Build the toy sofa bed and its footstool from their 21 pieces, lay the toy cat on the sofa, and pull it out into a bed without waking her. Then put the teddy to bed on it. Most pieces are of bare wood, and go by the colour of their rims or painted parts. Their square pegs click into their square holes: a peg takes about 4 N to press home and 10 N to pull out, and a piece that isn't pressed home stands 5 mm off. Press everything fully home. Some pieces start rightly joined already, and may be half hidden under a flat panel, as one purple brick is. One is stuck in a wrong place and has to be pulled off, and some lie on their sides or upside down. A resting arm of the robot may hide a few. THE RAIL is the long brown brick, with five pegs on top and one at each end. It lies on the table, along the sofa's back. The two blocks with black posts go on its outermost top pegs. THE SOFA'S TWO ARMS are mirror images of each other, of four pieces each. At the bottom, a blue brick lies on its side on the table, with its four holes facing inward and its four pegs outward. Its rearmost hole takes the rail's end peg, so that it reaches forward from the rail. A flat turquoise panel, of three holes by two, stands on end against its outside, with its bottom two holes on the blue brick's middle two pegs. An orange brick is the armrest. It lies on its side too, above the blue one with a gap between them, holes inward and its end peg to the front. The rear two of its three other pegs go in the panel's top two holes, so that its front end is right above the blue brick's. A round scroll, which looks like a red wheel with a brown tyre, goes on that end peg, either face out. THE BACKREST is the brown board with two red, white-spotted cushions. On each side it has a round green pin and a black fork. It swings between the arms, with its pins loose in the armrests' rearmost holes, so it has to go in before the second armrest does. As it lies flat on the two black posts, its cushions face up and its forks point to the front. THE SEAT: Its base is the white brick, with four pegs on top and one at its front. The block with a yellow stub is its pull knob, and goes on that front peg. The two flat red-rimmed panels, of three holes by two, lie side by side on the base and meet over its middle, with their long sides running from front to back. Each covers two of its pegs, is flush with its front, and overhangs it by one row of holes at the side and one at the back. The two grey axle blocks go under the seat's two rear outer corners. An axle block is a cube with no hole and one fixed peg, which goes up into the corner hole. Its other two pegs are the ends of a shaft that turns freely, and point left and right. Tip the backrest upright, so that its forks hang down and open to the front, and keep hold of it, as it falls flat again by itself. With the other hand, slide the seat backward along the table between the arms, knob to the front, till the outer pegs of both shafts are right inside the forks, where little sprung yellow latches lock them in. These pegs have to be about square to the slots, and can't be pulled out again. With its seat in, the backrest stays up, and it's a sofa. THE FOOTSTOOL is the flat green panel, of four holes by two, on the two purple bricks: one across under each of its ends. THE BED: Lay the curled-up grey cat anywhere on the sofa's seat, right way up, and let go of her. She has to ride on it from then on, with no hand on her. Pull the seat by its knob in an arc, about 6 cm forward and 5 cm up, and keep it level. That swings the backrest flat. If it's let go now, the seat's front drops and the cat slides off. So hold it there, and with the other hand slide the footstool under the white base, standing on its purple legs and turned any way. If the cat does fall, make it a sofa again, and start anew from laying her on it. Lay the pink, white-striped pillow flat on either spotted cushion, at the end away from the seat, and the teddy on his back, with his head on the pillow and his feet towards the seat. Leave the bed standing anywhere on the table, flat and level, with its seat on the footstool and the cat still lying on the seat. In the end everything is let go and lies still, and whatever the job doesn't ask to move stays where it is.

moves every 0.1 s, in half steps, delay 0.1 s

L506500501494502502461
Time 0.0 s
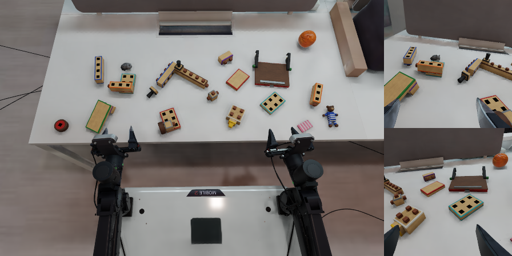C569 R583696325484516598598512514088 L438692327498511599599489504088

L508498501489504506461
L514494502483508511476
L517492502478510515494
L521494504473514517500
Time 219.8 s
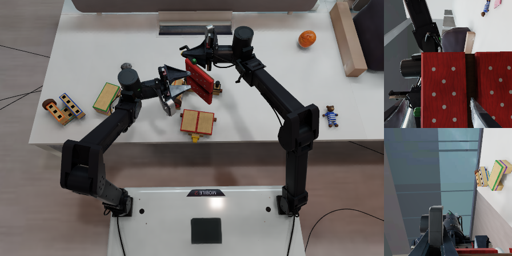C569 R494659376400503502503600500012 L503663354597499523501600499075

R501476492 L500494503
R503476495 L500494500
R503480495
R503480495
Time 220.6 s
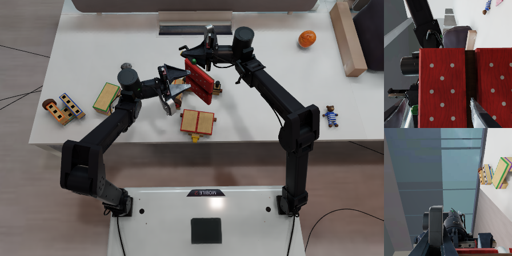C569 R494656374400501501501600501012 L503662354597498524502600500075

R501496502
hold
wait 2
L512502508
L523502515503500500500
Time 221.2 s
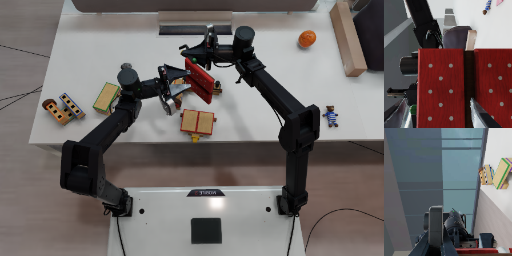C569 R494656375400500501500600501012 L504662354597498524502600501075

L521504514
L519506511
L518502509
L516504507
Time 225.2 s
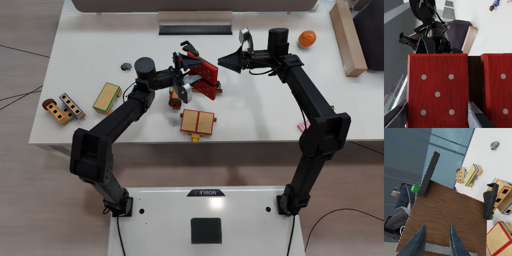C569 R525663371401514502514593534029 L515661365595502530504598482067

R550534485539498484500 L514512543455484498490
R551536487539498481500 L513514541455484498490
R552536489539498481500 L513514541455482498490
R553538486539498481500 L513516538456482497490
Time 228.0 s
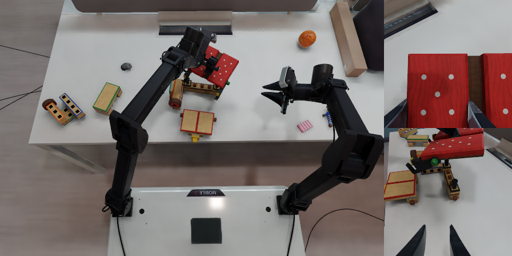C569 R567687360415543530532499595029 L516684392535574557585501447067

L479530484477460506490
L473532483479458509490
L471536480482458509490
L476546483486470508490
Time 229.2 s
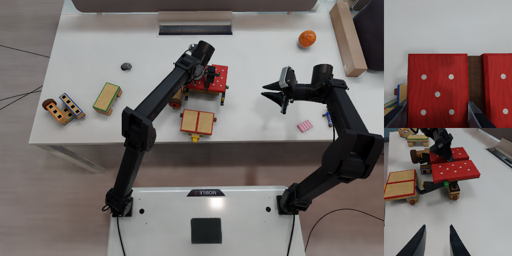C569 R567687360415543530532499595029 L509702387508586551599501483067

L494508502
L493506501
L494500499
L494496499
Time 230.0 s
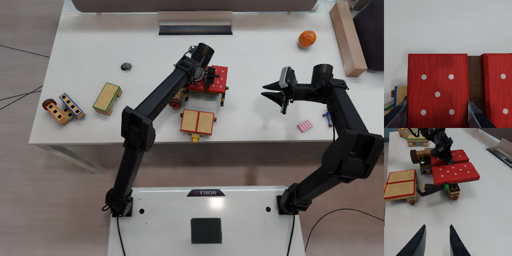C569 R567687360415543530532499595029 L509704387508585552599501483067

L494500499
L496502498
hold
hold
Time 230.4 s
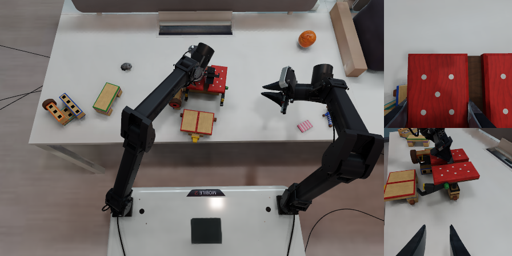C569 R567687360415543530532499595029 L509704387508585552599501483067

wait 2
L502506499
L503510500
L503514500
L503514503
L503510503
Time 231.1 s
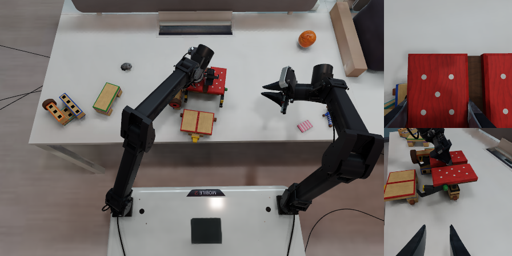C569 R567687360415543530532499595029 L508706386507586551599502483067

L502504506
L501502507
L499504506
L501506504
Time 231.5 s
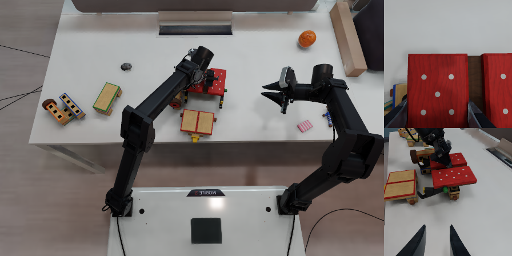C569 R567687360415543530532499595029 L508708386507586551599502483067

L501504504
L504500505
L503500503
L503498503
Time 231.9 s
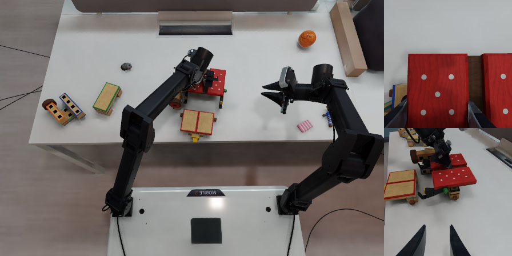C569 R567687360415543530532499595029 L508708387507586551599502484067

L503498503
L503500503
L503500503
hold
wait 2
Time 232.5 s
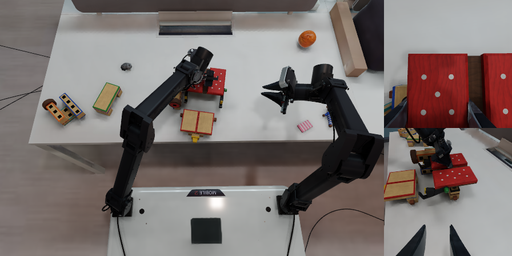C569 R567687360415543530532499595029 L508708387507585552599501484067

hold
L496500501
L490500503
L485500504
L484498503
L486498501
L484498503
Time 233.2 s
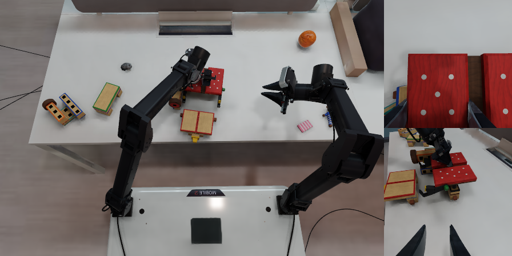C569 R567687360415543530532499595029 L506708388508585552599500484067

L487502503
L491504502494498502490
L497504500
L497506500
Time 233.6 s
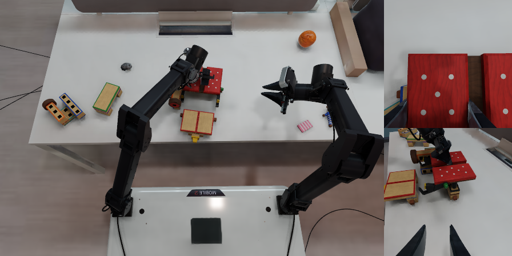C569 R567687360415543530532499595029 L505708388508586551599500484067

L497504500
hold
hold
hold
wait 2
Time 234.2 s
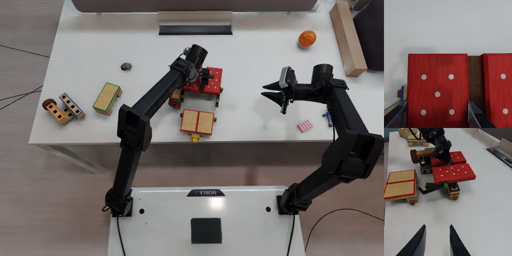C569 R567687360415543530532499595029 L504708388508586550599501484067

L500502500501500502514
L502500499501500502509
L500500500501500502506
L496502498
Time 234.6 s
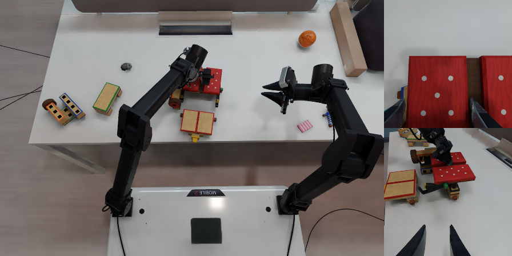C569 R567687360415543530532499595029 L504708388508586551599501484075

L497488490
L498472481
L497460477
L497458477
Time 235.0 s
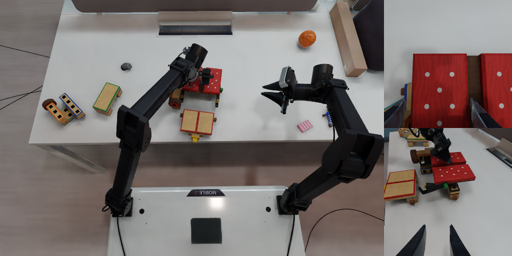C569 R567687360415543530532499595029 L504705387507586551599501484075

L497462477
L495464478
L475480482496496501500
L455498485494492499500
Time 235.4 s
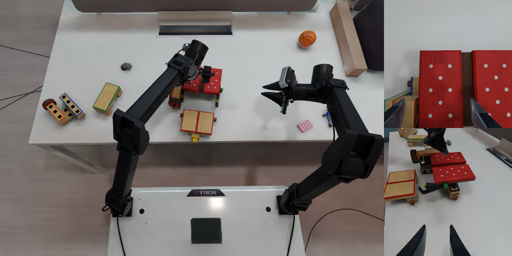C569 R567687360415543530532499595029 L503697384507586551599501484075

L433510484492488499500
L426514485490488498500
L444508488495490497500
L447508486495490497474
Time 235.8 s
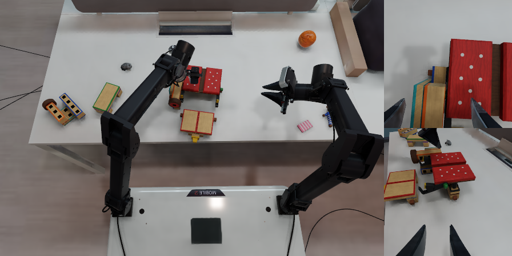C569 R567687360415543530532499595029 L490698381503588548600501492075

L442512482492490496474
L432512480491488495486
L452508488495492497500
L456508487495492497500
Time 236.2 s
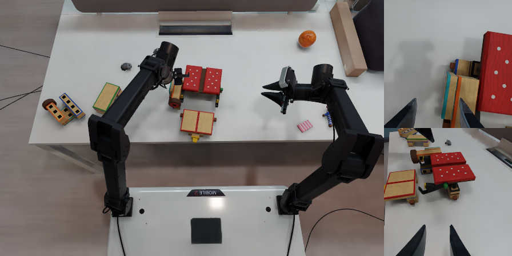C569 R567687360415543530532499595029 L478699379500589545600499500049

L448510483493492495500
L431512481492488496500
L453510489493492498500
L459510487493492498500
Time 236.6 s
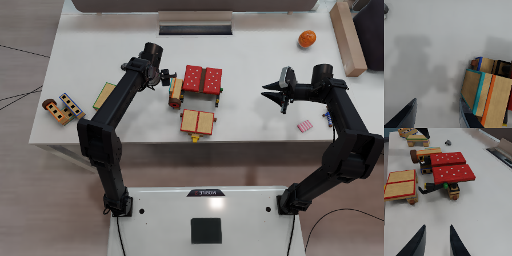C569 R567687360415543530532499595029 L466700377498591542600498509049

L448514480492492496500
L427514476490488498500
L452510485493492498500
L458512483493494498500
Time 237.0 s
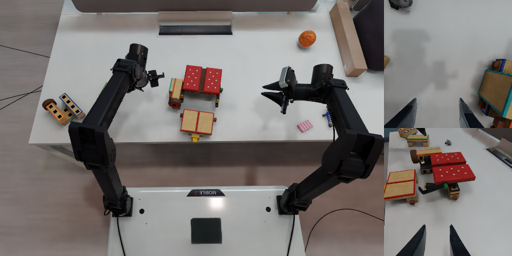C569 R567687360415543530532499595029 L455701375496592539598497517049

L448514477492494496500
L428514478490490498500
L453510484493494498500
L459512481492494496500
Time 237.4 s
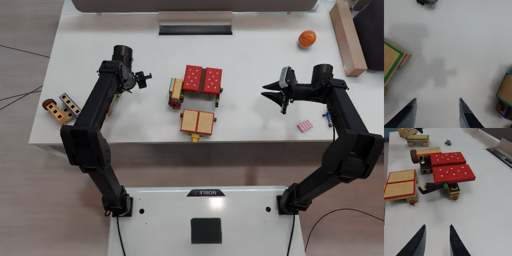C569 R567687360415543530532499595029 L443702372494593536597497524049

L450514479491492495500
L429514475489488496500
L455512480490494498500
L459512481492494496500
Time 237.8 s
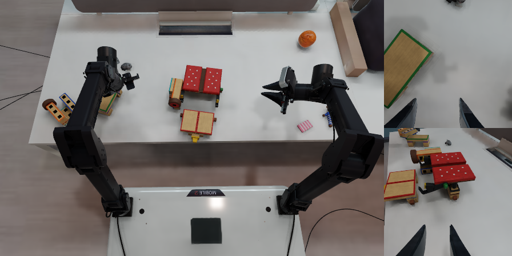C569 R567687360415543530532499595029 L431703370493594533595496532049

L450514479491492495500
L430516477489488496500
L455514482490494498500
L462514484491496495500
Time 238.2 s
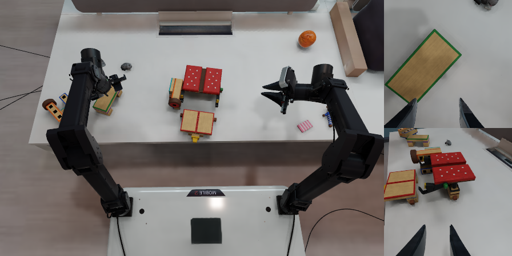C569 R567687360415543530532499595029 L420704367491595529592497539049

L451514483491492495500
L431516478489488496500
L455514482492494496500
L459514484491494495500
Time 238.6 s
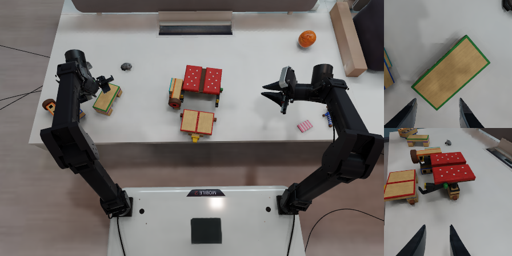C569 R567687360415543530532499595029 L408705365490596525589497546049

L451514483491492495500
L434518479491488495500
L458514483491494495500
L460514486492494493500
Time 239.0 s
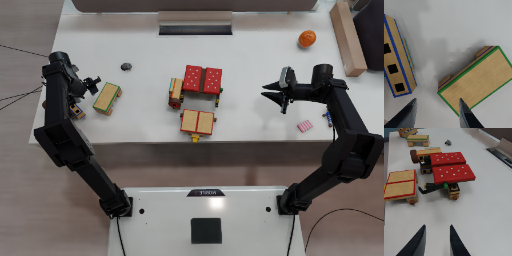C569 R567687360415543530532499595029 L397707362489597521585498552049

L451514483492492493500
L433516477489488493500
L457514481491492495500
L462514484491494495500
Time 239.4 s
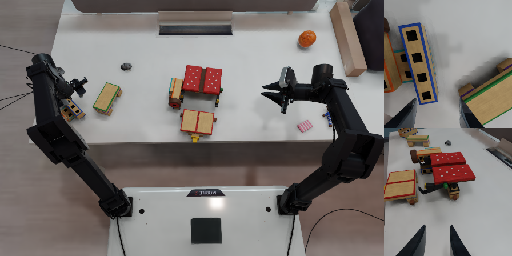C569 R567687360415543530532499595029 L385708360489598518581498558049

L452512485491492495500
L434514479491488495500
L458514480492492493500
L468514482492494493500
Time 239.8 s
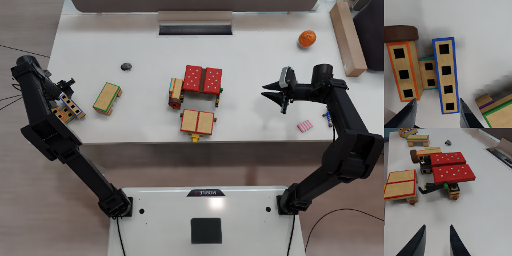C569 R567687360415543530532499595029 L374709358489598514577499564049

L470514485492496493500
L469516484492494493500
L473514483492494493500
L483512488493498495500
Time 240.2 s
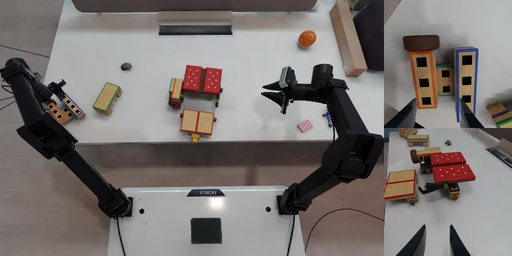C569 R567687360415543530532499595029 L367710356490599511574500568049

L494510489495500497500
L497514490495500497500
L498518491496500495500
L495520491496498495500
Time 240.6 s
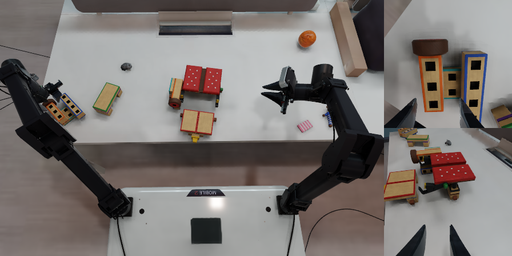C569 R567687360415543530532499595029 L364710355490599510573501569049

L494522492496498495500
L495522494496498495500
L495520494
L497512497
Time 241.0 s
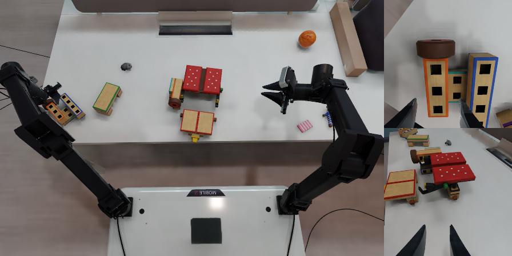C569 R567687360415543530532499595029 L362713354491599508572501570049

L500510497
L505510496
L505508496
L505508496
L505510496
L505508496
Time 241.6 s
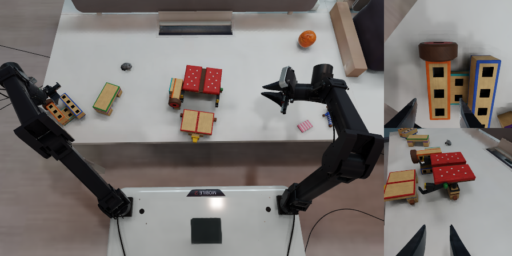C569 R567687360415543530532499595029 L361713354490599509572501570049

L506506498
L506504498
L503502497
hold
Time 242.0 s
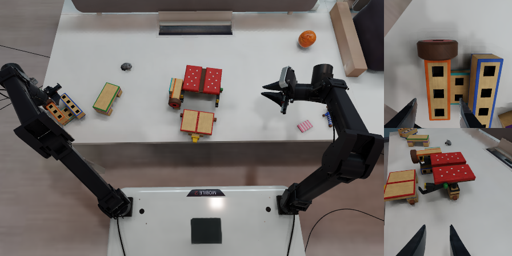C569 R567687360415543530532499595029 L362714354492599508572501570049

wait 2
L499518498495500497500
L497534497492500493500
L499530496493500495500
L500522497496500495500
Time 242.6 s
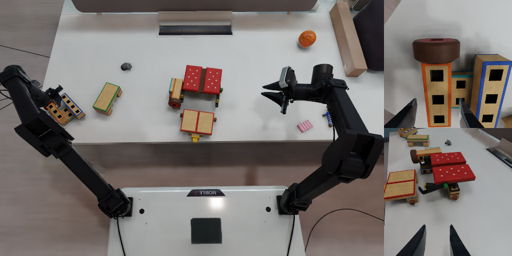C569 R567687360415543530532499595029 L362719353495600504572501570049

L498518501497500497500
L498522501
L500518500496500498500
L498516501497500497500
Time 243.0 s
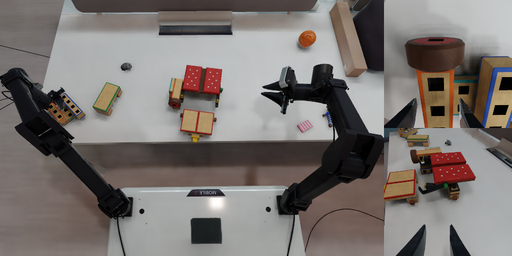C569 R567687360415543530532499595029 L362722353497600502572501570049

L498514501
L500512500497500497500
L500510500
L500510500
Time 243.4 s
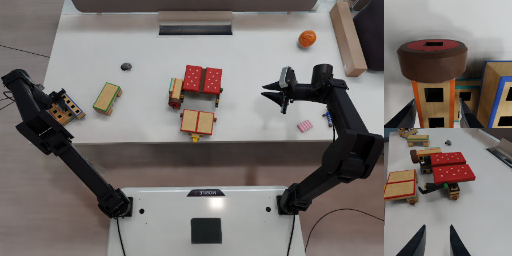C569 R567687360415543530532499595029 L362725353499600501572500570049

L500506500
L500504500
hold
hold
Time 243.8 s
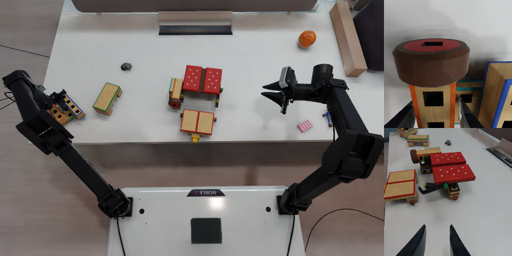C569 R567687360415543530532499595029 L362726353499600500572500570049

hold
hold
L498500501500500500460
L498500501499500498460
L500500500499500498466
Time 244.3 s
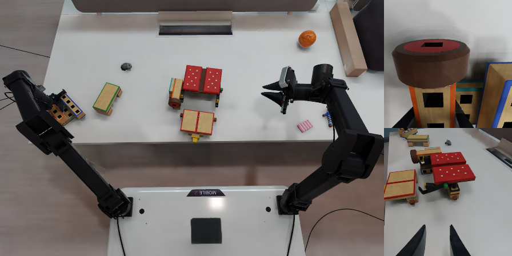C569 R567687360415543530532499595029 L362726353499600500572500570033

L500500500500500500469
L500500500500500500469
L500500500500500500469
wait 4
L500478500
L500456500
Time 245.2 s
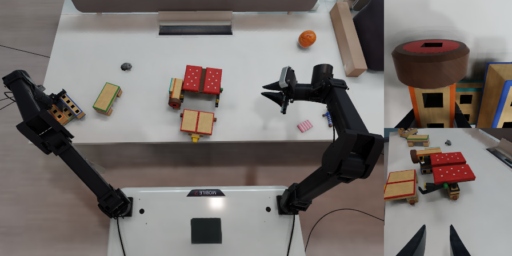C569 R567687360415543530532499595029 L362726353500600500572500570031

L511434507506508501490
L524428514513518503490
L524446511510516502490
L532448518518522503490
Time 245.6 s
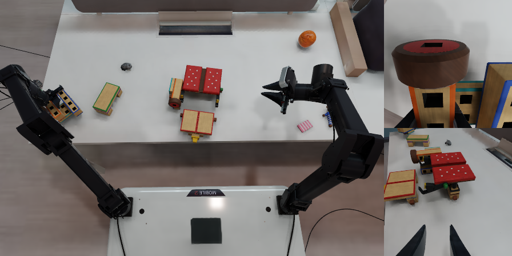C569 R567687360415543530532499595029 L364717354499600503576499566031

L543450522522528502490
L548444525528534506490
L551444528532536508490
L553454524530538509490
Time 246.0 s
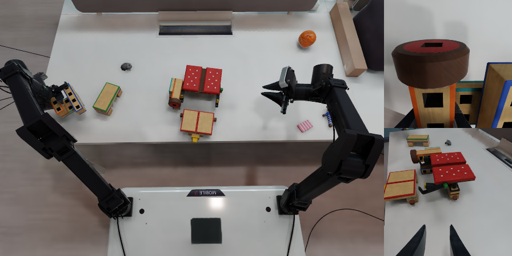C569 R567687360415543530532499595029 L372709356499599515586494551031

L552456520530536509490
L554458516532536511490
L557458516532538511490
L558460518529538510490
